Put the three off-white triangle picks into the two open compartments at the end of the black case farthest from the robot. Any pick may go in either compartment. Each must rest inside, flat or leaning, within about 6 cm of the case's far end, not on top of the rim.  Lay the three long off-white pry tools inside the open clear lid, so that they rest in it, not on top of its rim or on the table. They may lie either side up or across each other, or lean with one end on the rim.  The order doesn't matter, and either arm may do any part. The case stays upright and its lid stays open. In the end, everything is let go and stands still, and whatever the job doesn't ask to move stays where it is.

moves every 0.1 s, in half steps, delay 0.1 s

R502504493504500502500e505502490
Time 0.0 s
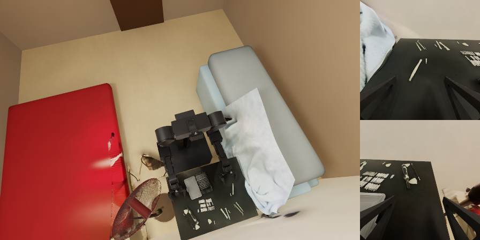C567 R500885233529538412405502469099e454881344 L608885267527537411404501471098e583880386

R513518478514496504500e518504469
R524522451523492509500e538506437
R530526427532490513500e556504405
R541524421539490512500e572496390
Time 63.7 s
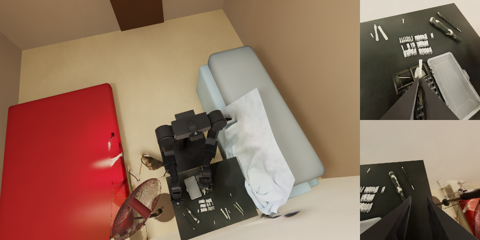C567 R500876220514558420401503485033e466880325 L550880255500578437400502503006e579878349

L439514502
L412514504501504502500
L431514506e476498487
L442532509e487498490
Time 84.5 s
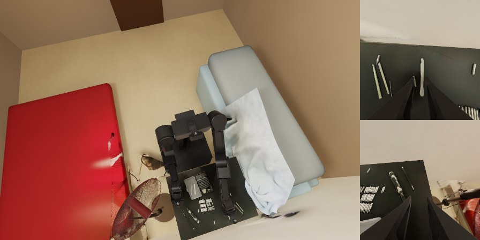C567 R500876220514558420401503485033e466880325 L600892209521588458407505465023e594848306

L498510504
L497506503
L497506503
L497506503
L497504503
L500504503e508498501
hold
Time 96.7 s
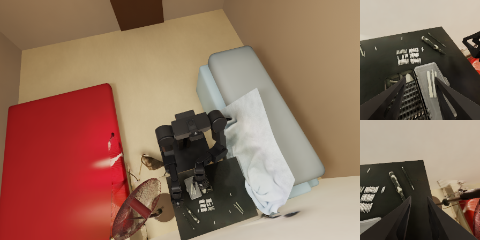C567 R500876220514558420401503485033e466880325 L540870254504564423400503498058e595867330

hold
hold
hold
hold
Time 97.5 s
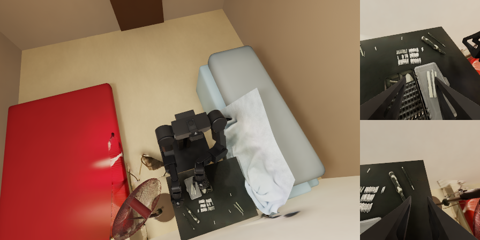C567 R500876220514558420401503485033e466880325 L540870254504564423400503498058e595867330

hold
hold
hold
hold
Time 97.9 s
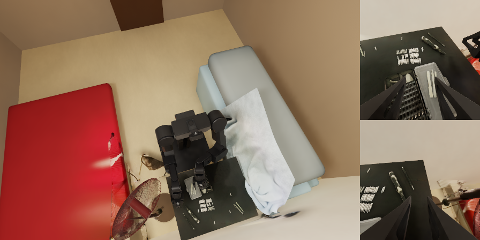C567 R500876220514558420401503485033e466880325 L540870254504564423400503498058e595867330

done
